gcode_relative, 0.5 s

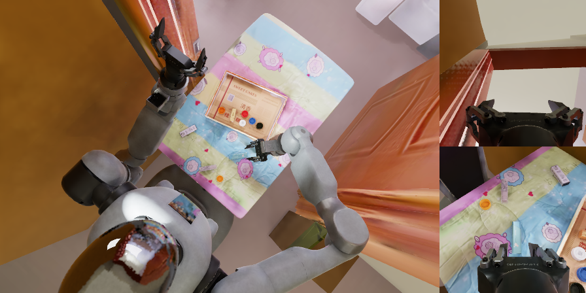R 357 -39 64, -38 33 -87, 66 75 0, 40. L 376 234 747, 30 -7 95, 8 -99 -10, 102. Camera 200 -11 1329, 8 6 -99, 65 -76 1

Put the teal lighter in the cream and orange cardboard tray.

T1 G91 G1 X-19.3 Y16.9 Z-42.9 A0.0 B0.0 C0.0 S36.0
